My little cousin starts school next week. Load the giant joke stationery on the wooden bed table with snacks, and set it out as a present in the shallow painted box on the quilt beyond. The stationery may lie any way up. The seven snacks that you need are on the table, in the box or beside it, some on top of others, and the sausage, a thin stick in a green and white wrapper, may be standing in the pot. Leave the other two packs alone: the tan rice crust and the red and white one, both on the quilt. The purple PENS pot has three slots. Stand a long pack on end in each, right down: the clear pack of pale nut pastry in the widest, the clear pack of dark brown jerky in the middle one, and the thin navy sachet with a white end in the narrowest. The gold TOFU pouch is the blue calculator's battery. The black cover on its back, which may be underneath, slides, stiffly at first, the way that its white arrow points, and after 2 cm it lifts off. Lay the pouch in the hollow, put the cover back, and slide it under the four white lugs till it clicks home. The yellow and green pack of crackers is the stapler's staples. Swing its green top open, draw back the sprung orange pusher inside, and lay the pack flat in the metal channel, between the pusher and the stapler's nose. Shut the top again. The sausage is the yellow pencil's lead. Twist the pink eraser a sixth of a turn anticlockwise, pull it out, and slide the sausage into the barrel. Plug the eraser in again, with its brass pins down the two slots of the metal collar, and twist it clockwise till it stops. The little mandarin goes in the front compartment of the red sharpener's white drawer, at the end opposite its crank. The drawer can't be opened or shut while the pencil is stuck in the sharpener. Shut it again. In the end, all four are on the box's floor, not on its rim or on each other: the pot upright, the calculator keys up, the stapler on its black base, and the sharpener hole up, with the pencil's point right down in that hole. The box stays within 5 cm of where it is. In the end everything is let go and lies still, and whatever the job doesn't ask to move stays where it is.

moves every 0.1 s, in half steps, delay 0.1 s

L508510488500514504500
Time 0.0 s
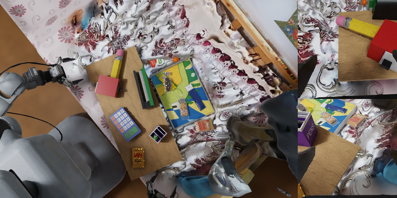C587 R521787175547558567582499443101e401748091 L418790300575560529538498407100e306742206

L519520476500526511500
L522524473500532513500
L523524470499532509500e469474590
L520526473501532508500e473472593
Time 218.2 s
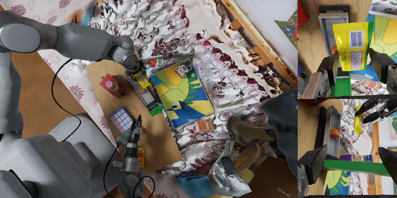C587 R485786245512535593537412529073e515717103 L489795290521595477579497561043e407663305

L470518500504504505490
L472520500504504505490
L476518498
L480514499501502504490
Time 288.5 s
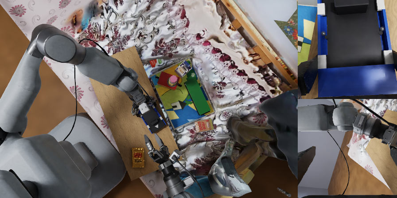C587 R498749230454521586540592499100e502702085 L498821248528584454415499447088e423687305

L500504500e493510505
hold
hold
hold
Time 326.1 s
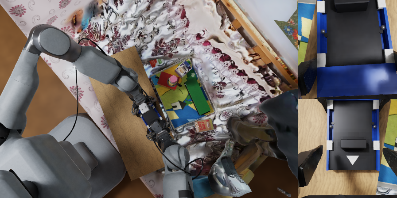C587 R506806234476590537584500555094e527700123 L498823248528585454416499446088e415698310

R501444502514524516506
R499452503514524516500 L497470503497496499490
R494466502512520515500 L496440506496492500490
R493470505509516514500 L500420506494492496490
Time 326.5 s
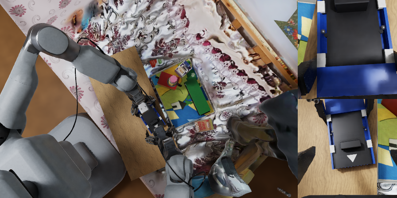C587 R506798234474584547591505542100e524699114 L497820248528584454417498445088e412696311

R495464504511520517500 L495430508486484492490
R496456506515524522500 L483448513478474493490
R495456504515526524500 L476458517476470494490
R495456504515524524500 L481456511475472494490
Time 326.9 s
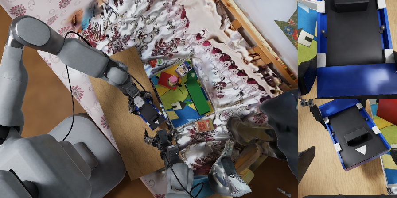C587 R505790235471575559595515528100e519700106 L495808252539578451426494433088e399693315

R493454505516522526500 L483452506472474493490
R495456504514522527500 L486452507474474493490
R496458501512522527500 L486450507473474495490
R495456504512520527500 L486448503470476494490
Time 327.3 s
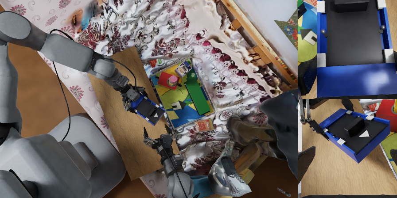C587 R504781236468562572594532514100e514701098 L491799255552567446440483421088e383695318

R495456504512518527500 L488446502470476494490
R495456504515518529500 L488446502470476494490
R496458501514518531500 L493442498468478495490
R494460500512516532500 L492442496468480495490
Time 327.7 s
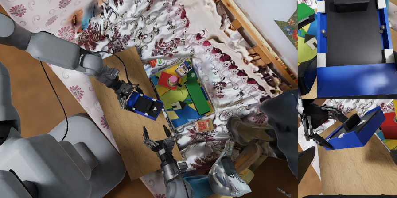C587 R503771237467547582586551506100e510701093 L489789257564553444455467417088e369697318

R494458502514514531500 L494442496468482493490
R492458503514514531500 L496442495466482493490
R494460502512512534500 L497444492466482495490
R492460501512510534500 L497442491466484493490
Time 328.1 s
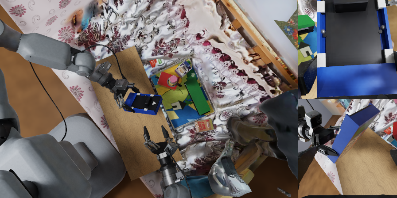C587 R502761238467530589572569503100e507701090 L488778257574537443466449421088e360699316

R496462501512510534500 L498440488466486493490
R496460500512508534500 L500444489466486493490e489496498
R494460500512506534500 L503442486464488494490e498494501
R494460502512506534500 L502448482464490496490
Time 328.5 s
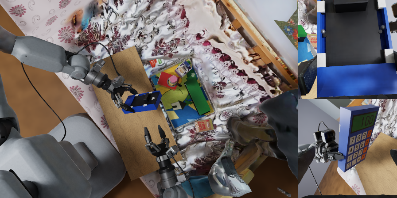C587 R501752238467513594552585507100e507701089 L489767256581520445472431434088e355700315

R492460503511504534500 L504446482466492493490
R492458503513504536500 L504448482463492492490
R492476503508502521500 L508450480463492492490
R494500500 L508452476463496492490e532502507
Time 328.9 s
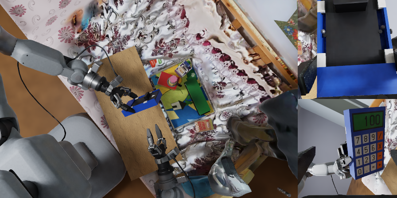C587 R500743238470497595531594513100e507701089 L490757253586503449474416452088e356701315

L504468482479498495490e533488509
L505478483484500497490
L507470485477498496490
L508470480476500494490
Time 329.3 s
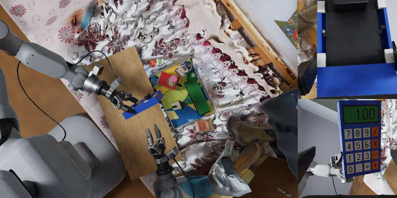C587 R500743238470497595530594513100e507701089 L492751251587491452473410467088e361701317

L503480486486500497490e530494506
L503484490490500495490e532488505
L502482489490500495490
L504486488489500498490
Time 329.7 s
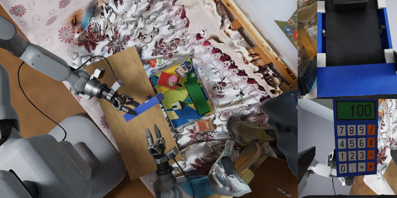C587 R500743238470497595530594513100e507701089 L493748248587484454471407477088e366702317

L503484490489500498490
L504480488488502496490e529496504
L504482488488500496490e533494503
L503488490492500496490
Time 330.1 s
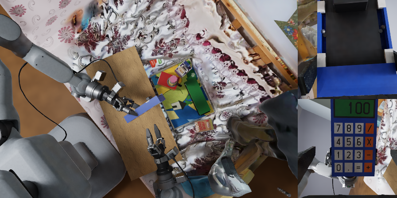C587 R500743238470497595530594513100e507701089 L494745247587479456470406486088e370703318

L498492494
L499494496
L499492498
L499492498
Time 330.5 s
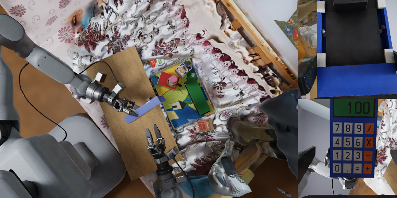C587 R500743238470497595530594513100e507701089 L494745246587477457469406488088e372703318

L499492498
L499492498
L499492498
L499494498
L500496500
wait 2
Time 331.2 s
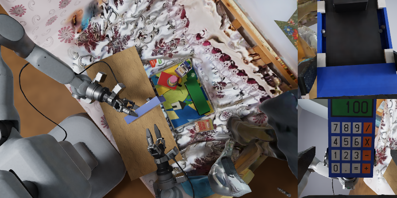C587 R500743238470497595530594513100e507702090 L494744246587477457469406488088e372703318

hold
R491498529502498499500
R485498550502496499500
R485498540
R492496531
R493496532
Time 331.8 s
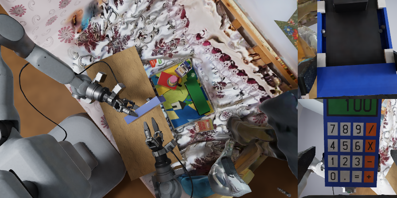C587 R497744246468496595530594514100e512703095 L494744246587477456469406488088e372703318

R488494532
R494494517
R494494513
R495494517
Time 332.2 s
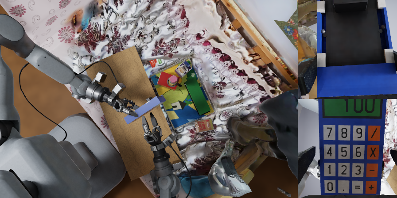C587 R496743251468496595530594514100e515704099 L494744246587477456469406488088e372703318

R494494517
R495494515
R496496512
R496496512
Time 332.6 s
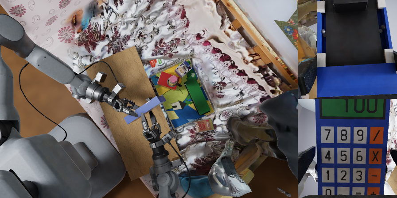C587 R494743254468496595530594514100e516705102 L494744246587477456469406488088e372703318

R497496514
R499496509
R501496504e497510499
R503498501e496510495
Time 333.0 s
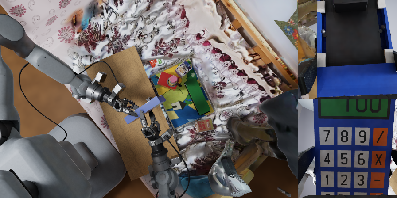C587 R493743256468496595530594514100e517706103 L494744246587477456469406488088e372703318

hold
R504498499
R504498499
R504498499
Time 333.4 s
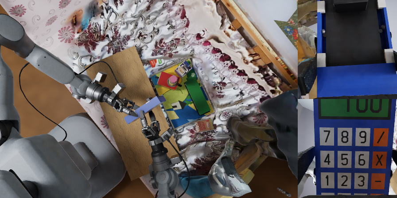C587 R494743256468496595530594514100e517707103 L494744246587477456469406488088e372703318

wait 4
R500500500500498500460
R500500500500498500460
R503498501500500500460
R503498501500500500460
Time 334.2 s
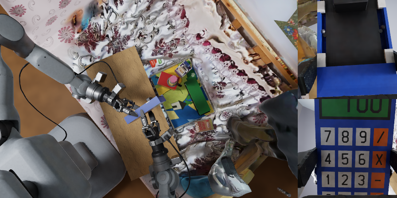C587 R494743255467496594530594514088e517707102 L494744246587477457469406488088e372703318

R503498501500500500460
R503500501500502500460
R501500502
hold
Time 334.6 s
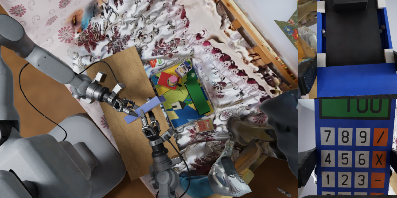C587 R494743255467496594530594514088e517707102 L494744246587477457469406488088e372703318

hold
hold
L499500498500500500514
L499500498500500500513
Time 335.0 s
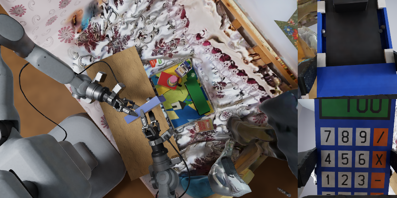C587 R494743256468496595530594514088e517707102 L494744246587476457469406488088e372703318

L499500498500500500511
R502496499
R500496500
R500496500
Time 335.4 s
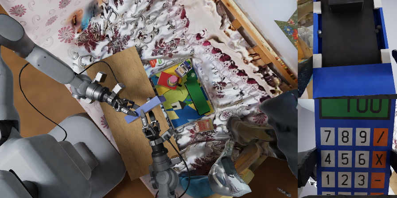C587 R494743256468496595530594514088e517707102 L494744246587476457468406488099e371703318

R500496500
R500496500
R500496500
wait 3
L473508512
L448514526
L464512524
L466510523
L448510528e464480494
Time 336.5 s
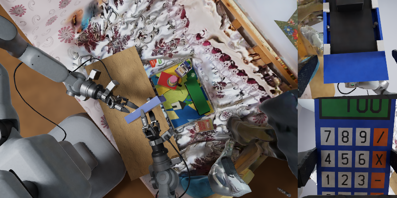C587 R494743256468496595530594514088e517707102 L486746249587476456468406488099e365702317

L462512525e480480497
R511514500494498485490 L489506510
R522530502489498470490 L501498504
R534536505487500464490 L503498503
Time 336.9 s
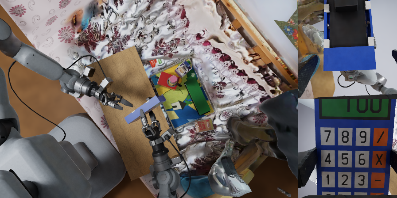C587 R495745256466501594537592512088e517706102 L481748252587477456469406488099e361700317

R533538503486498467490 L501498504
R535544502486496467490 L501498504
R537548503487496464490 L502498506e511490502
R538552505485494465490 L502498506e511488502
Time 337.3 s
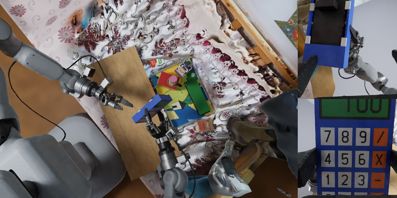C587 R501754256467520592559581504088e517704103 L481747252587476456469406488099e362699317

R538556505486494467490
R541562506486492467490e512512521 L501500504
R540566504484490469490e513516523 L501498504
R527538505491496482490 L501498504
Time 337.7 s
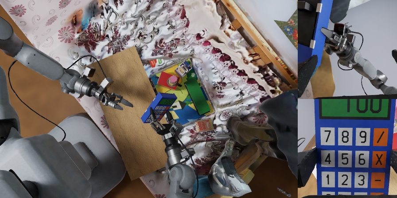C587 R509766256468538587577564501088e519705107 L481747252587477456469406488099e363698317

R527540503491496482490 L501498504
R529556502488490474490 L501498504
R527544505491494482490 L501498504
R527544505491492482490
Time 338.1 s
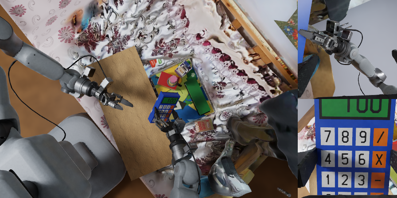C587 R514775257471548583586551501088e522706111 L481747252587476456469406488099e363698317

R531558503487488475490
R527546503489492483490
R529546502491492482490e509512524
R533560503487488477490e512516534
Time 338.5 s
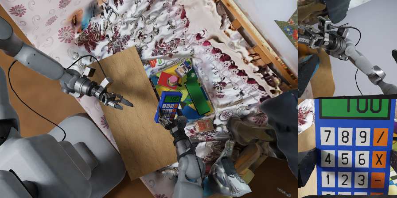C587 R520785257472558577592539504088e524706117 L481747252587476457468406488099e363698317

R525548504490490484490
R525546506489490483490
R533562503487486477490
R525548504489488483490
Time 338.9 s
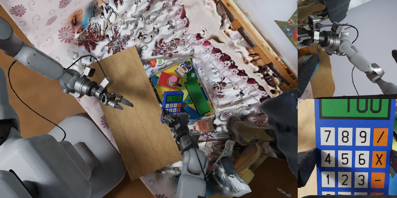C587 R525796257475568569596526510088e526708123 L481747252587476457468406488099e363698317

R529548502489488483490
R533558503486484480490
R527546503490488484490
R529546502489488483490
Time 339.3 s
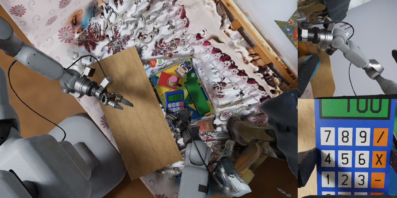C587 R530806258477577560597514518088e529708133 L481747252587476457468406488099e363698317

R532558501486482480490
R520544503489488487490
R524538502489490487490
R525542499487486483490
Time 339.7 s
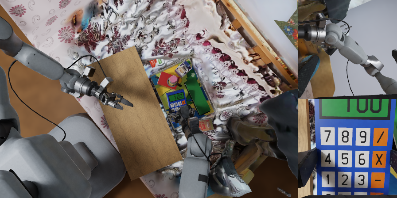C587 R535816258481584550596505528088e530709142 L481747252587476457468406488099e363698317

R520540503488486485490e501510542
R515526501493492492490e500510523
R513522501495494493490
R511524500495492493490
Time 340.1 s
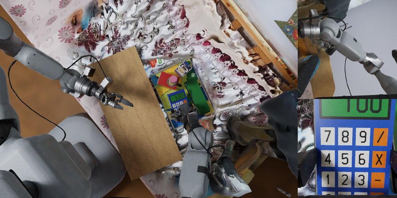C587 R538821258484588544594500535088e530710148 L481747252587476457468406488099e363698317

R507524502493492494490
R508520499493494494490
R508516499496494495490
R511514500496494495490
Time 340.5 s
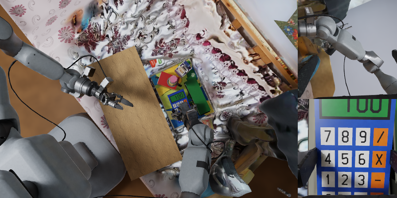C587 R539825258484590540592498540088e530710152 L481747252587476457468406488099e363698317

R511514500495496493490
R507514502496496495490
R504512500
R504506500
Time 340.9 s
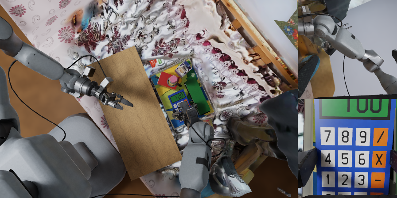C587 R540827258486592537590497543088e530710155 L481747252587476457468406488099e363698317

R502506499
R502506499
R500506500
R499506498
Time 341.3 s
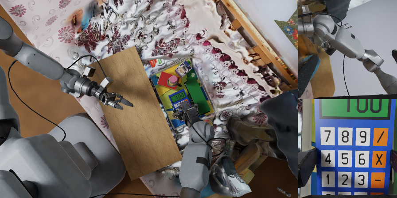C587 R541827258486592537590497543088e530710156 L481747252587476457468406488099e363698317

R499506498
R499506498
R499506498
R499506498
R499506498
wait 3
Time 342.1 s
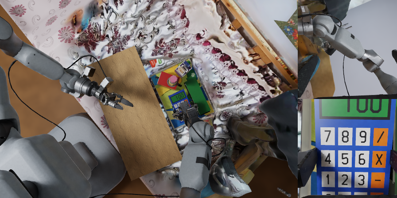C587 R541828258486592537590496543088e530711156 L481747252587476457468406488099e363698317

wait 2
R499518498
R500532496498498501490
R499528492
R503522497
R504522499
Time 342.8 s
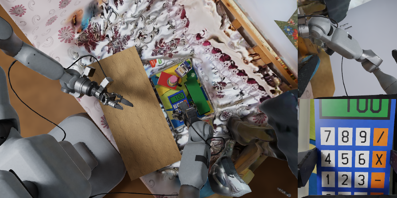C587 R541833258485592536590497544088e530713158 L481747252587476457468406488099e363698317

R499522498
R501514497
R502510499
R502510499
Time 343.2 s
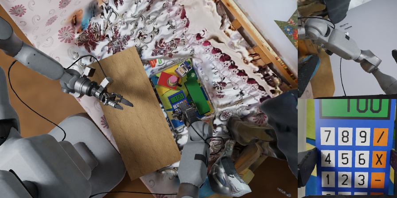C587 R541836257485592536590497544088e529715159 L481747252587476457468406488099e363698317

R500514500
R500514500
R502514499
R502510499
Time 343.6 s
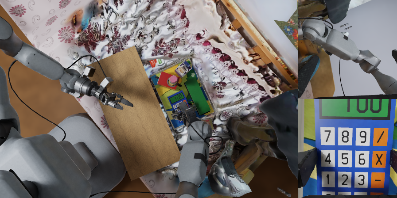C587 R541838258485592536590497544088e529716160 L481747252587476457468406488099e363698317

R504506499
R501504497
R501504497
R501504497
R501504497
R501504497
R501504497
R501504497
R501504497
R501504497
R501504497
R501504497
R501504497
R501504497498500501514
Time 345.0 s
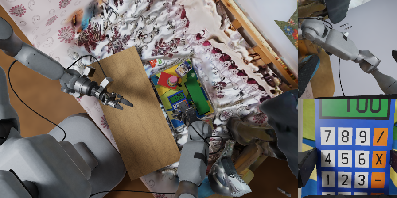C587 R541839258485592536590497544088e529717160 L481747252587476457468406488099e363698317

R501504497498500501514
R501502497500500500511
R499502496
R499502496
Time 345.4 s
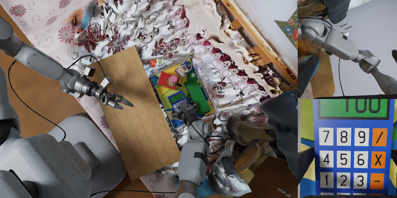C587 R541839258485592536590497544100e529717161 L481747252587476457468406488099e363698317

R500500494
R500500496
R500500496
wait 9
R504468488
R510438475
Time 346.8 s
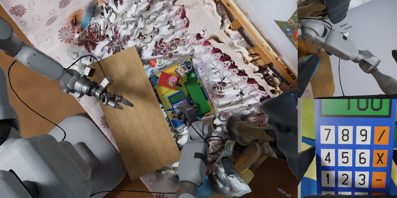C587 R541838257485592536590498544100e529716159 L481747252587476457468406488099e363698317

R514420475
R504420477
R484414480502500499500
R473408480503502497500e501464427
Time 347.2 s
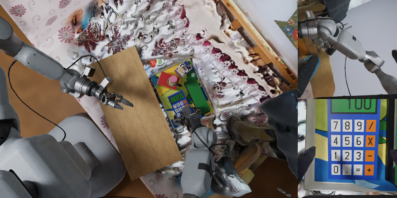C587 R543824251485592536590497543100e531708149 L481747252587476457468406488099e363698317

R464402483506500498500e496468425
R461400487508500499500
R465402485506500498500
R464402483506500498500
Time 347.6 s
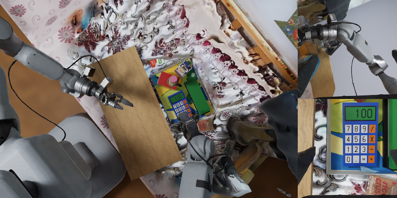C587 R537805246488592538591495542100e530700135 L481747252587476457468406488099e363698317

R478438493
R491478503
R496498501
hold
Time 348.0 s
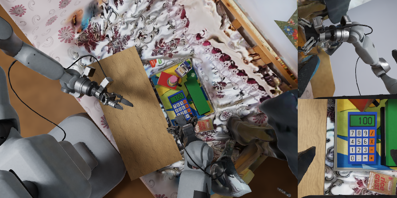C587 R534795244488591540591493542100e529697129 L481747252587476457468406488099e363698317

hold
hold
hold
hold
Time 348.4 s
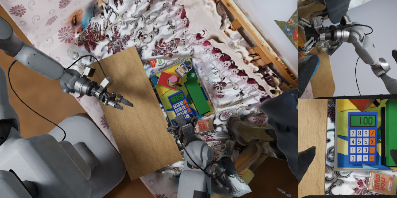C587 R534795244488591540591493542100e529697129 L481747252587476457468406488099e363698317

hold
hold
hold
hold
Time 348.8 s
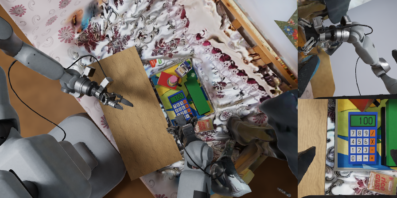C587 R534795244488591540591493542100e529697129 L481747252587476457468406488099e363698317

hold
hold
hold
hold
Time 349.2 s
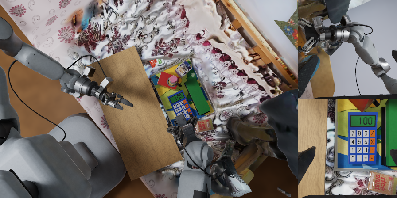C587 R534795244488591540591493542100e529696129 L481747252587476457468406488099e363698317

done
